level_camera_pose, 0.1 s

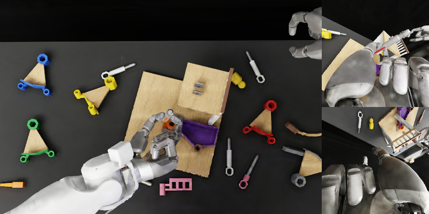R 308 780 316, -26 97 2, -8 0 -100, 30, tips -50 -75 196, -46 -112 196, -26 -77 96, -8 -80 90, 10 -86 79. L 16 847 151, 28 -7 96, 96 9 -27, 13, tips -44 84 190, -43 105 191, -25 79 99, -6 81 93, 14 87 84. Camera 1030, 0 98 20, 100 0 0
R577695329474597502492500400030t500500500i500500500m500500500r500500500l500500500 L504712288528493596596509473013t500500500i500500500m500500500r500500500l500500500

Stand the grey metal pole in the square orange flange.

R577695329474596502492500400032 L506712288526497596596505474000
